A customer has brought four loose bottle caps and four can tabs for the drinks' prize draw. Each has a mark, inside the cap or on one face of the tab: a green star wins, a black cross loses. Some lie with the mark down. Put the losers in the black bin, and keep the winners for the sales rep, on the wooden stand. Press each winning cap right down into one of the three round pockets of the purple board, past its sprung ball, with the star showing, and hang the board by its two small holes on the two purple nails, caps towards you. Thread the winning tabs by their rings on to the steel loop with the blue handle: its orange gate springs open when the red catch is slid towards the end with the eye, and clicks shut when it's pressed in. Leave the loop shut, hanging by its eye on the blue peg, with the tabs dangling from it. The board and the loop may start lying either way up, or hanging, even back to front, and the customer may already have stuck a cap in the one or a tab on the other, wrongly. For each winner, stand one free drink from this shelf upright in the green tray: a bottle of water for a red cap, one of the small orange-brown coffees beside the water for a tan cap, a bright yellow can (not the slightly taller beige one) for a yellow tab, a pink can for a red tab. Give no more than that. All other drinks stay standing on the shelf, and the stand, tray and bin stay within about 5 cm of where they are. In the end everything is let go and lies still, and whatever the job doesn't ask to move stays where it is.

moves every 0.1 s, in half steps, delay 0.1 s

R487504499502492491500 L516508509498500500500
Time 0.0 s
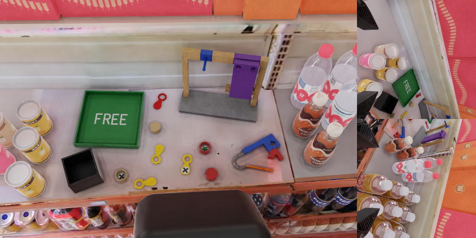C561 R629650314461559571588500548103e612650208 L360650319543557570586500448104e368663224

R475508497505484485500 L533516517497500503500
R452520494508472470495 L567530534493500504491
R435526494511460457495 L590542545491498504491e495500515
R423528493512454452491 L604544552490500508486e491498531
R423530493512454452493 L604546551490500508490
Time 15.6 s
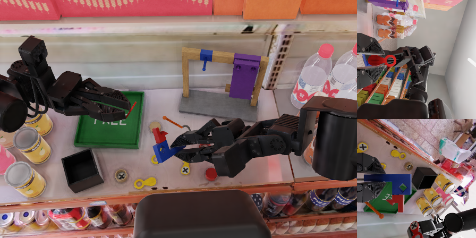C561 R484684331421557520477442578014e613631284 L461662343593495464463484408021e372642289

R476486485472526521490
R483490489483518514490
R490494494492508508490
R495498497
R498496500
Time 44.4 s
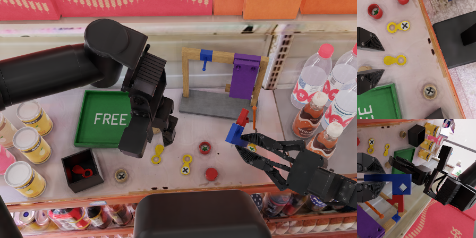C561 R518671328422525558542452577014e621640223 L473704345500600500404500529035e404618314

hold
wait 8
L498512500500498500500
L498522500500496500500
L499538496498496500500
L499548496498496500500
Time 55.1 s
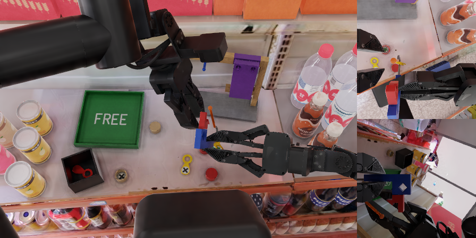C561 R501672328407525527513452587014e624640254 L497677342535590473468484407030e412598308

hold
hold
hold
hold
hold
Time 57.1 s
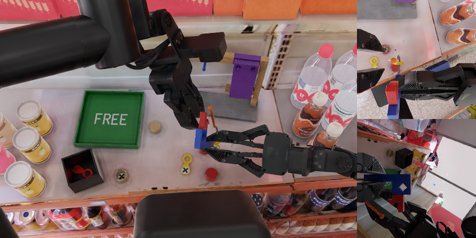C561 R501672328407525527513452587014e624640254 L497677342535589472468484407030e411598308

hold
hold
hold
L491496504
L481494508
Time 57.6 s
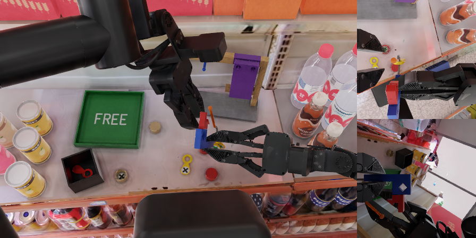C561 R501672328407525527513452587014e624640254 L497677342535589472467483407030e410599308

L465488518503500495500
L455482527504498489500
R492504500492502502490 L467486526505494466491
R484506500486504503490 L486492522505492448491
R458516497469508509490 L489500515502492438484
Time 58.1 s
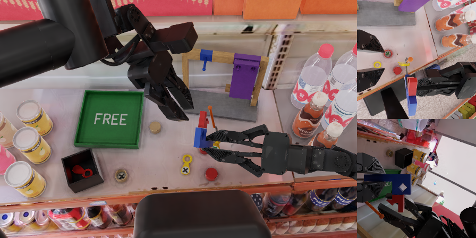C561 R500672328407525528514455588014e623640255 L491673346551582475466492406027e398604304

R438524496454512514490 L495502513504492434488
R444524488461506511490 L493504514502490436487
R463518490475502506490 L493508514501492438492
R483510498488502503490 L494510510500494455489
R495506497 L492516510498494472493
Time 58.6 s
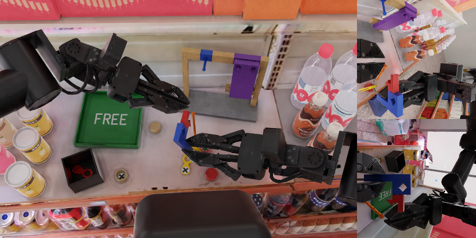C561 R490676328407525528524483596014e621641265 L491671349589542481473515405005e379627298

R500502498 L497506505499498486500
L497508505
hold
hold
hold
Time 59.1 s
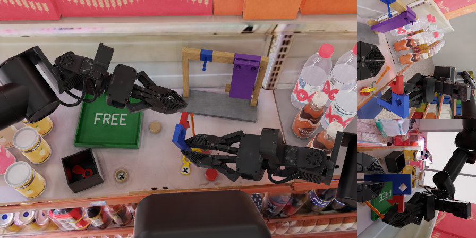C561 R489677327407525528524483596014e621641266 L491673350593533483476516404000e378633297

hold
hold
hold
hold
hold
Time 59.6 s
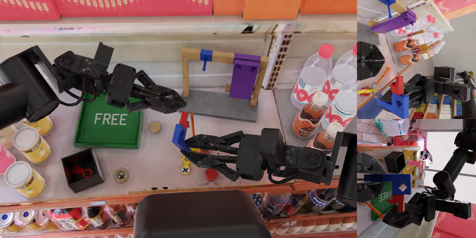C561 R489677327407525528524483596014e621641266 L491673350593533483476516404000e378633297

hold
hold
hold
hold
hold
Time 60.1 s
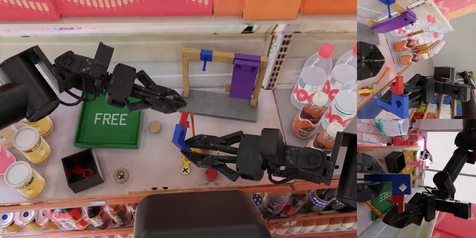C561 R489677327407525528524483596014e621641266 L491673350593533483476516404000e378633297

hold
hold
L510502498
L520502496
L532506487502500502500
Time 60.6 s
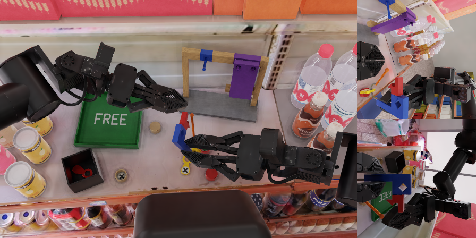C561 R489677327407525528524483596014e621641266 L492673351593533483477517404000e378633297

L538512479
L518510463
L498510453
L489510459
L491508469
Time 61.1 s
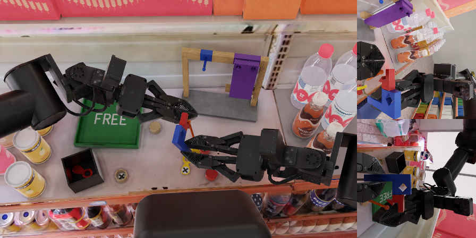C561 R489677327407525527524484596014e621641266 L496675344593534484477518404000e377633296

L493504479
L495502479
L497502478
L500502480
R501502504 L500502484
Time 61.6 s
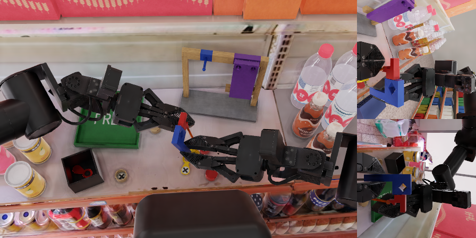C561 R489677327407525527523484596014e621641266 L494676340593534485478518404000e375633293

R501502506 L503500485
R503502505 L503500487
R503500505 L503500487
R500500502 L502500491
L501500496
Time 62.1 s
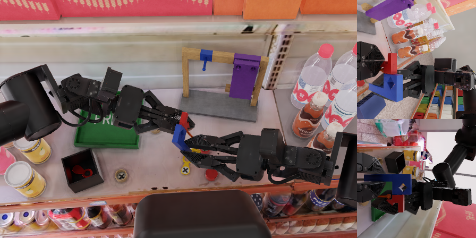C561 R489677327407525527524484596014e621641266 L495676339593534484477517404000e374633293

L501500496
L501500496
L501500496
L501500496
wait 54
L499500506
L501498514
L476488522
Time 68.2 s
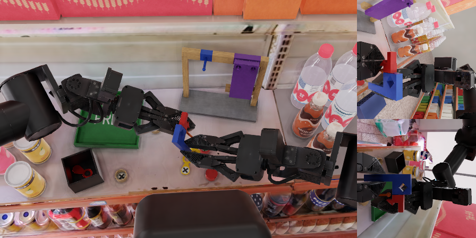C561 R489677327407525527524484596014e621641266 L495676339592534483476517404000e374633292

L450480525500498502500
R503506514498516498490 L432496517508500519514
R504508528495532497490 L425518505516506533508
R504510534493546497490 L428532490523514546514
R504512544493558497490 L429544483527518555509
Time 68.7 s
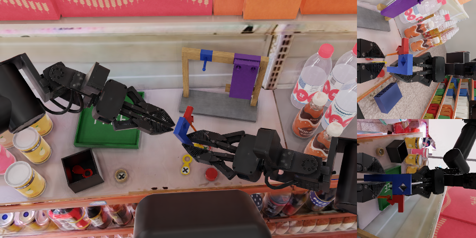C561 R490678332412527539536485592014e621641266 L483677339586547481469518407008e372630288

R501516543494560499490 L432544478529520557516
R497516540496558501490 L433546476529518557512
R495518540501556506490 L433546474528518559517
R493516541507554511490 L435546474526520560512
R497526542511556514490 L437546473525522558516
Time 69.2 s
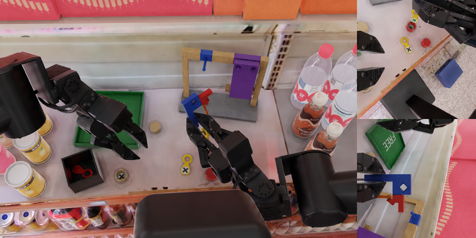C561 R495681349454526585586487550014e609650288 L462693331539591486441513420029e372621285

R495526542518554516490 L436548471525522556512e517474513
R495530542521552520490 L454536478519516541511e516482515
R498528546523552519490e394736409 L473526481512510528507
R515538538512548518490e407692398 L485512495505504515500
R519542529505540515490e418626418 L496502499
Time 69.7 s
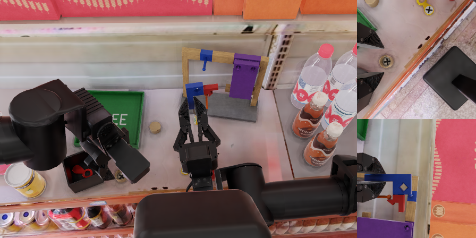C561 R495681361495500600600495505014e585681295 L450702325501600500427501431045e375615288

R508532510498518509490 L497498507
R500514500 L497498507
L497500507
L497500507
L499500506
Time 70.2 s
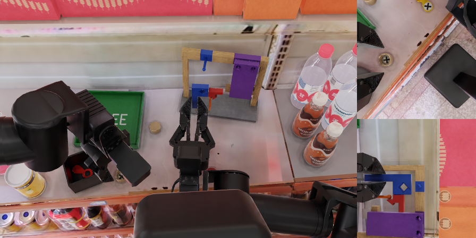C561 R497686364508500600600500492014e576695286 L449703325500600500427500432046e376615288

L499498506
L499498506
L499500506
L499500506
L499498506
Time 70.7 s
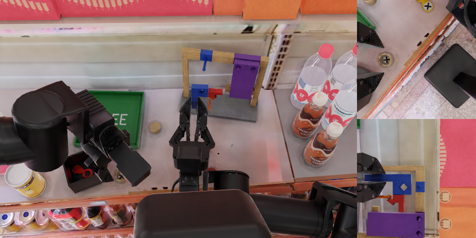C561 R496686363508500600600500492014e576695286 L449703325500600500427500432046e376615288

L499498506
L497500507
L499500506
L499498506
L499498506
L499500506
L499500506
L497498507
L497498507
L499500506
L499500506
L499500506
L499500506
L499500506
L499500504
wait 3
R502490508 L498512502
R501482514 L498526502
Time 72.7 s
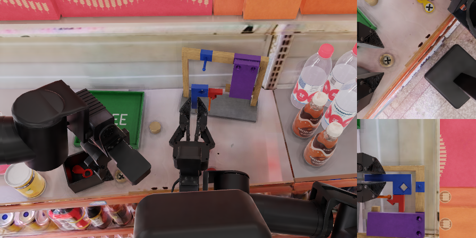C561 R496686364508500600600500492014e576695286 L449703326500600500427500431046e376615289

R504466526e490510492 L498542500
R503458532e486514491 L498550498
R509474529 L497538497
R506488525 L499524496
R505498521e488516482 L500512498500500498471
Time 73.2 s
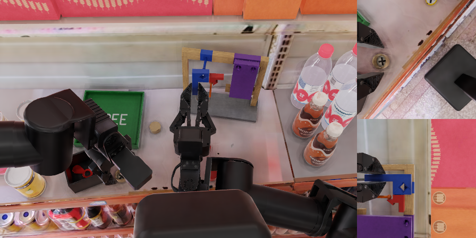C561 R497680370508500600600500492014e574696285 L449712326500600500427500431046e377617291

R504496520e484522475 L500504498500500498471
R506504517 L498500500500500500478
R506502519 L500500500500500500490
R504500520e489512486 L500500500500500500490
R504498520e486516483 L500500500500500500489
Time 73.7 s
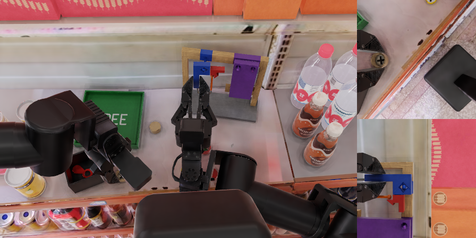C561 R498679375507499600600500493014e572699283 L449713326501600500427501431029e377618291

R505506515
R505506515
R502506510
R501508504e492512483
R500508500e489514480
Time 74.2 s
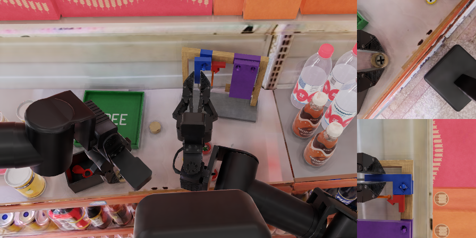C561 R499680378508499600600500492014e570701281 L449713326501600500427501431029e377618291

R502512500
R502508500
R502506500
R502506500
R502506500
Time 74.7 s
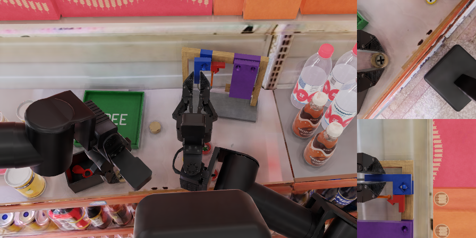C561 R498680378507499600600501493014e569702279 L449713326501600500428501431029e377618291

R502506500
R502506500
R502506500
R502506500
R502506500
R502506502
R502506502
R502506500
R502506500
R502506500
R502506502
R502506502
R502506500
R502506500 L500488500
R502506500 L500476500
R502504502498500498514 L489448513502494500490
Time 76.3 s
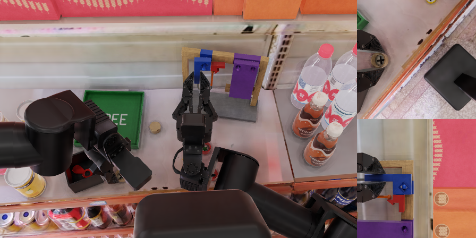C561 R498680378508499600600501493014e569702278 L449712326500600500428500431029e376617290

R502504502498500498505 L477430526502488500490
R498502490500500498510e493508487 L455422547504476499490
R495496477502500500506e491512479 L439426557504468499490
R487498452500500502505 L423446523503460497490
R485498434 L415464486502456498490
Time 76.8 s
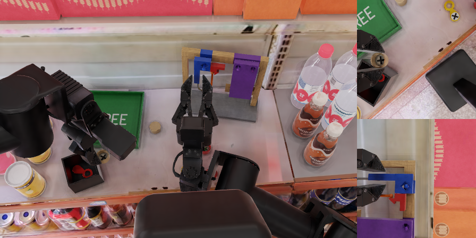C561 R499681375509499600600499491024e568704276 L438696333499600499442499419029e372617282

R481500443 L438482469502468498490
R487500460 L459492474503478497490
R494500481e493510477 L482496484502490500490
R496500493e494508481 L497498495
hold
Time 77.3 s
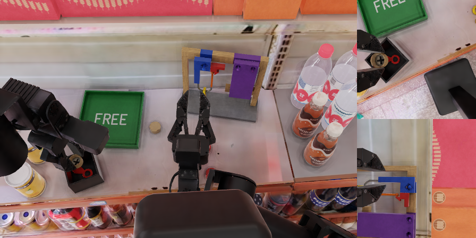C561 R496681365508500600600499492025e568706271 L425693328500600500461500408029e364625270

R498496500
R498496500
R498496500
R498496500
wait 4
L502514500
L502528500
L502546498
L500556498498500498490
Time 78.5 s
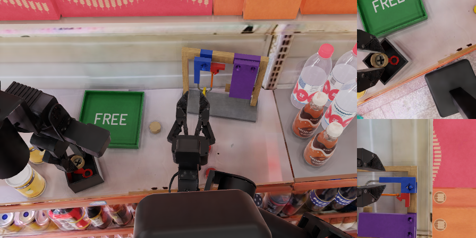C561 R496681365508500600600500492025e567706270 L426696328500600501461501408029e364626270

L499546494
L499532494
L500516498498500500514
L500506498498500500509
L500502500500500500507
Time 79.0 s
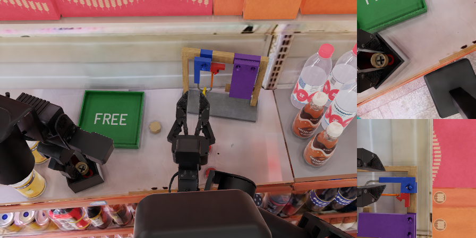C561 R496681365508500600600500492025e567706270 L426704328500600500461500408033e364628271

hold
hold
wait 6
R518496496503492505505 L500488500
R533494493507486511505 L500474500
R575496487505482513515 L507454503500504500500
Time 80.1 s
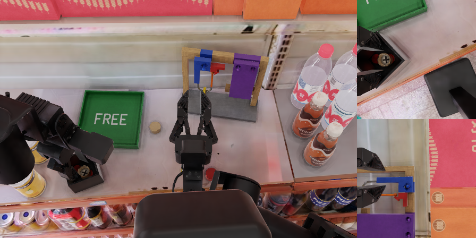C561 R498679364504497600600503496027e572705269 L426703328500600500461500408037e364627271

R598492480504478516513 L513440503502508500500
R610490479484496500519 L551460509504530499500
R602496481463512482513e582428520 L586488507502552500500
R571474486476512483512e548446540 L601510502498564502500
R546466496488510484507 L607518501498566502500
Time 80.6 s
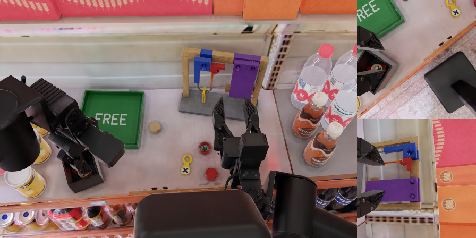C561 R520679360499513599600505500050e597692263 L439696328502600501437501422037e369619278

R522488497492506494500 L610522498499566504500
R507486503 L612522497501568504500
L613524499500570502500
L615524501498568502500
L613524501498566502500
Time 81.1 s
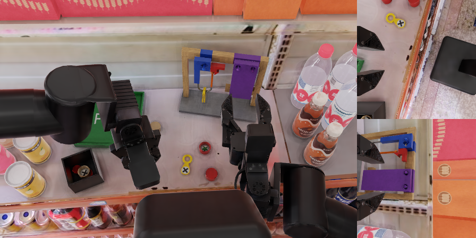C561 R524676359503517598600500497055e599689267 L467700328501600501403501474037e389610300

L615522499500566502500e609520576
L586518499500548500500e584524555
L563514496498532500500
Re494508493 L529506500498516500500
Re494508493 L512502499
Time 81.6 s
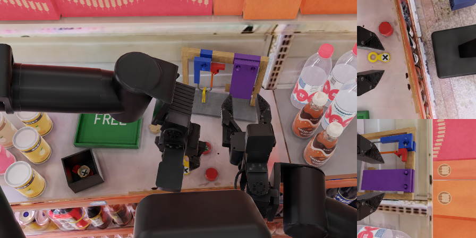C561 R524676359503517598600500497055e599689267 L488704328500600500402500518037e409612314

hold
hold
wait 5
L502510500
L502520502502498500500
L500536500
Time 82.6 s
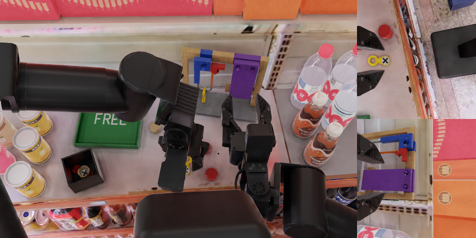C561 R524676359503517598600500497055e598690266 L490706329501600500402501518037e411613315

L499546496
L499540494
L499528494
L500516498
L500510498
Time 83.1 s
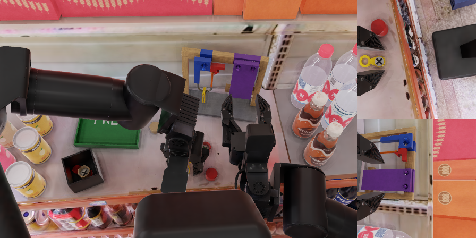C561 R524676359503517598600500497055e598690266 L490714329501600501402501518037e412616317

L498506500500498502472
L498502500500498502472
L498500498498500500480
L498500498498500500489
L498502498500500500489
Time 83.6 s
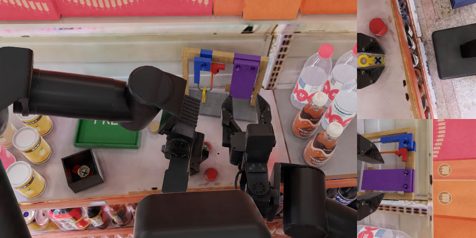C561 R524676359503517598600500497055e598690266 L490715329500600501402500518021e413617317

L500502498500500500489
hold
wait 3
R498504509510508498511 L498490498
R498508517520516498511 L498478498
R489526515518518498518 L482458500501504504490
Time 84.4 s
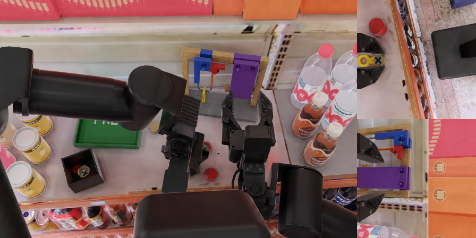C561 R525675361508510599600500492060e596692266 L490714328500600500402500518021e412616317

R489528515518518498513 L466446504502510508490
R490522508508510500509 L430452506502522516490
R492516502e483516487 L399462506503530522490
Re490512484 L387470509503530524490
R502504500 L385470507501532524490
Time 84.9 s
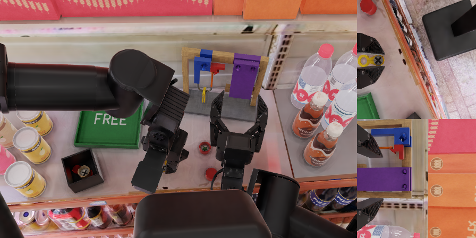C561 R524678363518500598598500482075e588699265 L473704327486599501408487536021e407611313

L384470505501532524490
L384470505501532524490e459494474
L386470503501532524490e461490472
L387472501501532522490
L388472503501532524490
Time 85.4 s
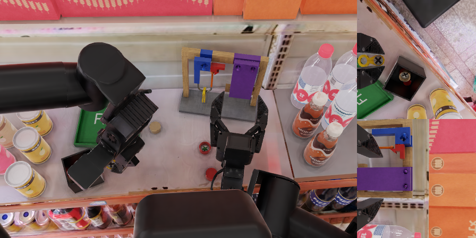C561 R524678363518500598598500482076e587700264 L443697328465593509429468563021e398608307

L390472502501532524490
Re496506491 L418478500502522516490e480470468
Re495506489 L447484502502514510490e492468473
L473486506504508507490
L492494502
